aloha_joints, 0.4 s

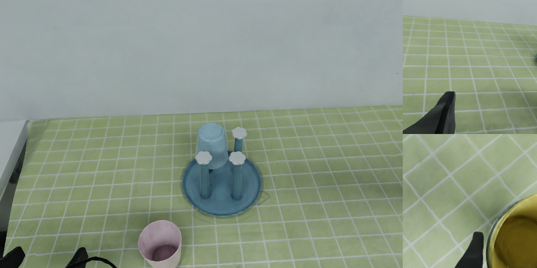R joints -38 77 -37 4 28 -4, 230 -475 110, 34 -27 -90, -62 -79 0, 74. L joints -4 0 1 -14 20 5, 176 266 156, 94 -16 -31, -12 -98 14, 100. Camera 10 31 573, 69 1 -72, -2 -100 -4
[-0.061, 0.006, 0.025, -0.253, 0.349, 0.089, 1.00, -0.662, 1.346, -0.638, 0.066, 0.482, -0.068, 0.74]

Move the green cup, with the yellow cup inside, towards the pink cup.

[-0.061, 0.005, 0.025, -0.253, 0.349, 0.089, 1.00, -0.422, 1.326, -0.642, 0.054, 0.488, -0.055, 0.69]
